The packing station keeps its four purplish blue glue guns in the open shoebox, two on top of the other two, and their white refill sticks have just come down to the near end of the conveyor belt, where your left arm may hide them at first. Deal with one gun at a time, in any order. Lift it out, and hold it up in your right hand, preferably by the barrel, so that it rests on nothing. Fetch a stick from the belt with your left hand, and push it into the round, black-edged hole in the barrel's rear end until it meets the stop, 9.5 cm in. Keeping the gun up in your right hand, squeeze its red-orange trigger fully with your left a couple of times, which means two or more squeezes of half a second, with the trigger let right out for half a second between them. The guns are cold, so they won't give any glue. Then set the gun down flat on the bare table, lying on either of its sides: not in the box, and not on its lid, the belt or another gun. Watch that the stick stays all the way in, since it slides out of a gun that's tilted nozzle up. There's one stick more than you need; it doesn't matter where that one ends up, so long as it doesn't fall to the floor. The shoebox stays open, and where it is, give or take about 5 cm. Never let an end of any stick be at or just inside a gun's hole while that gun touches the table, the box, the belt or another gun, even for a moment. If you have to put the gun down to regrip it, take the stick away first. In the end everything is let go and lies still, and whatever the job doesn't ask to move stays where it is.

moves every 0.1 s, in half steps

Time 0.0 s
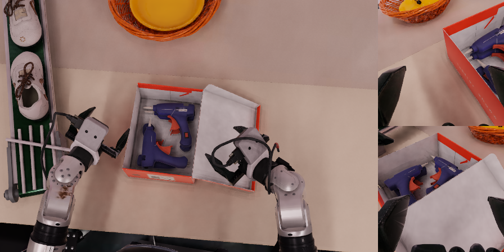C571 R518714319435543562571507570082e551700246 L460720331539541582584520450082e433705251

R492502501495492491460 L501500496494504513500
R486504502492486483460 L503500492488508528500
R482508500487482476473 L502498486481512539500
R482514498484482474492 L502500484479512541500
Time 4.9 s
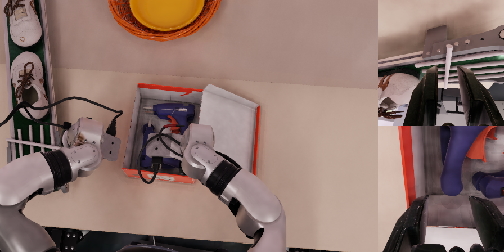C571 R499733311487599501512501599042e531679276 L434721316454588515482507402017e431661281

R514496470
R516496472
R520498469
R520498467
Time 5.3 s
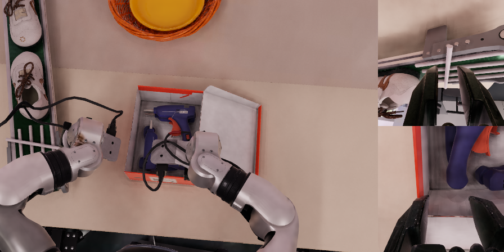C571 R501731308487599503511498599041e537679275 L434721316454588515482507402017e431661281

R521500463494502499500
R521502463494502499500
R521504461492502501500
R523504461492502501500
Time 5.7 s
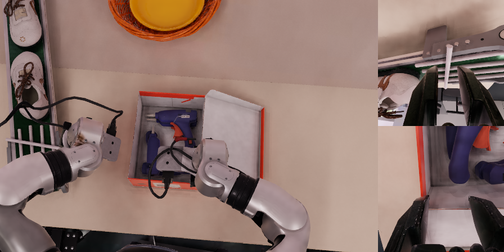C571 R504730304487599505510497599041e541679273 L434721316454588515482507402017e431661281

R523504459492502501500
R516508466490502499500
R509510473490504499500
R495500493490504499500
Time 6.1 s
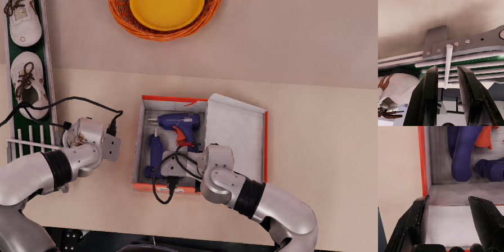C571 R506729302487599504511497599040e544679273 L434721316454588515482507402017e431661281

R483488506490502499500
R472480532491512509500
R465474555495522521500
R475482542494522519500
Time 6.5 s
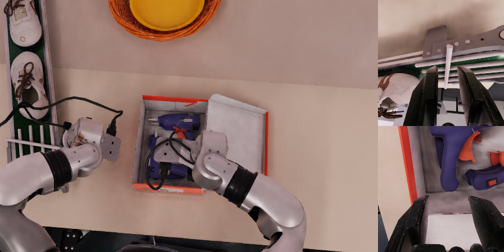C571 R502726308483598502517501598041e538677275 L434721316454588515482507402017e431661281

R472488546494526517500
R467494555494534513500
R459494556496542513500
R468494547495548511500
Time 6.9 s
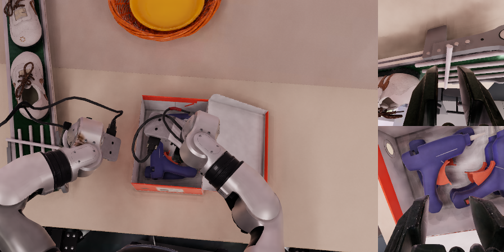C571 R495724317476597504535504594041e528675278 L434721316454588515482507402017e431661281

R474494534495548507500
R473492528495548507500
R477494521495548505500
R480498517497548504500
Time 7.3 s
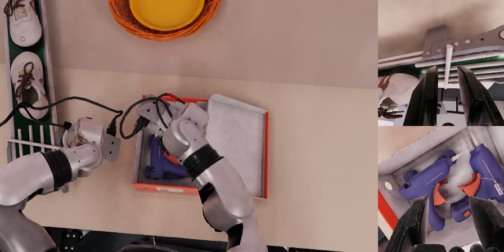C571 R489722322475596511558506581041e516671278 L434721316454588515482507402017e431661281

R483498508496548503500
R486496502496548503500e455464492
R487496496496546501500
R487496492496546501500
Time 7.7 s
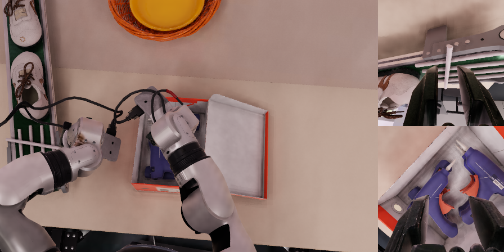C571 R486720324478596518578506562041e509665277 L434721316454588515482507402017e431661281

R487498490496546501500
R489500489496546503500
R489502489498544502500
R489504491500544502500
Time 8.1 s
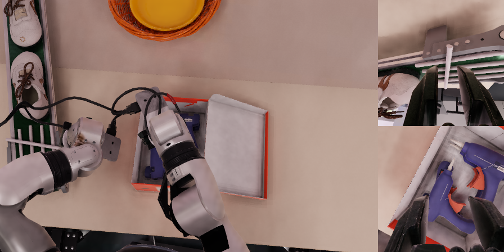C571 R484719322484596522592506539041e505660276 L434721316454588515482507402017e431661281

R493506495500544502500
R497510496500546502500
R498508498502546502500
R500508502504546499500
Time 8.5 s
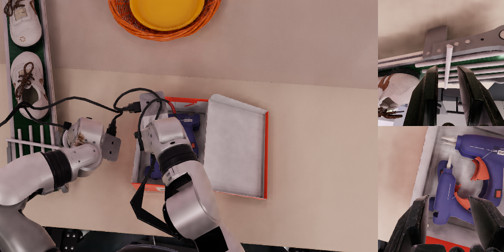C571 R483721321491596526599505514041e503656275 L434721316454588515482507402017e431661281

R502522500504536501500
R504528501504526503500
R506530501506516503500
R507516507506510503500
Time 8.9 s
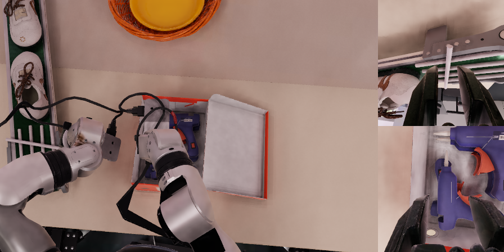C571 R483726320494596528600507500041e501656274 L434721316454588515482507402017e431661281

R507514505504508501500
R507512509504508501500
R507514507504508501500
R509516505504508501500
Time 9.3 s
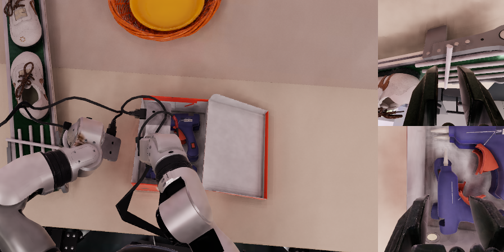C571 R483728320493595529600508497041e501657273 L434721316454588515482507402017e431661281

R509516505504508501500
R509516505504508501500
R509510507504506501500
R509504507504504499500
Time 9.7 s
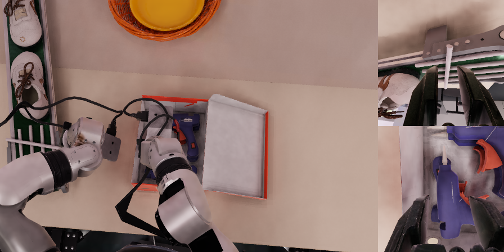C571 R483731319493595530599509494041e500658273 L434721316454588515482507402017e431661281

R509500507
R507500507
R507500507
R509500505
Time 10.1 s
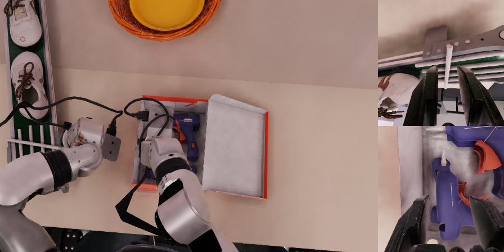C571 R484731320494595531599509493041e500658273 L434721316454588515482507402017e431661281

R507498505
R503498504
hold
hold
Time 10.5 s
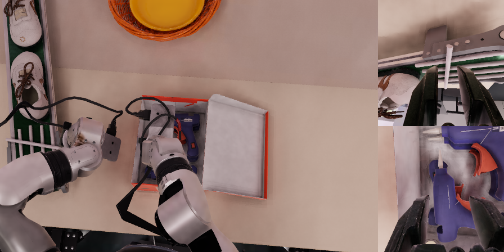C571 R484731320494595531599508493041e500659273 L434721316454588515482507402017e431662281

hold
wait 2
R495514507499494504500 L492510499
R492526513499488508500 L484522500
R494532517501488508500 L480530501498498500500
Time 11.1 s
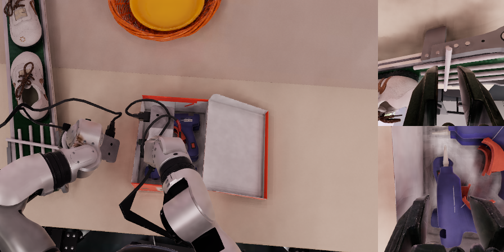C571 R483735320489595528599513495041e502663274 L433723316454588514482507402017e431663281

R499528520504492501500 L478530503
R498524516506496499500 L484528504
R498518516506498497500 L490528503
R500508514506498497500 L496524503
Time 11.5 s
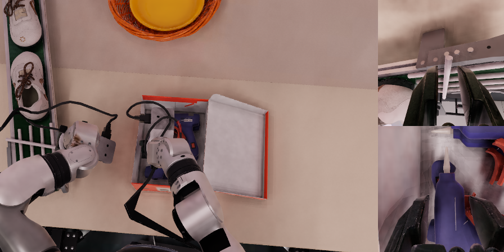C571 R483741321487595529599514497041e506673275 L430728316454588514483506402017e431666281

R498500512 L496520501
R500492512 L498514500
R501496508 L498510500
R503498506 L500506500
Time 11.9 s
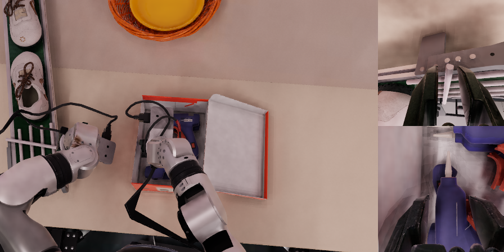C571 R482741322487594530599514498041e508676275 L430730316454588514483506402017e431667281

R501498504
R503498504500500498460 L500502498500498500483
R501498504500500500460 L500502498500498500483
R500500502500500500472 L500502498500498500495
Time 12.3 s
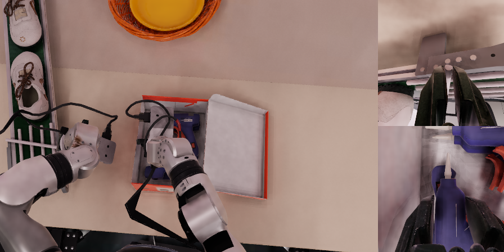C571 R483741323487594531599514499030e508677275 L430731317454588514483507402006e431667281

R500500502500500500472 L498502498500500500495
R500500500500500500472 L498500498500500500495
R496482501 L500476498
R494468501 L500450498
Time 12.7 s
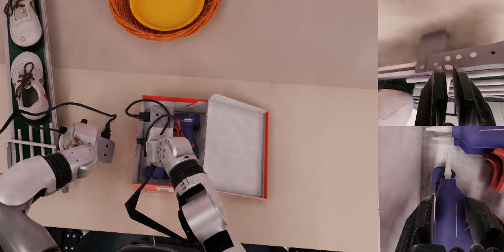C571 R482739323488594531599513499030e508675275 L430728317454588514484507402006e430666280

R494446501493506507490 L498436498
R499438496484510514490e504438514 L498440498
R505436493476514519490 L496444499
R501434494475514523490 L496444501
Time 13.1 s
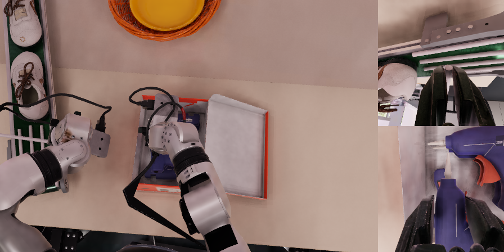C571 R484728324485596525598517492030e509667277 L429718317454588514485507401006e428660279

R490448499486506518490 L496456501
R488472498491502511490 L498468500
R488490500497498504490 L500478500
R492496499 L500478502
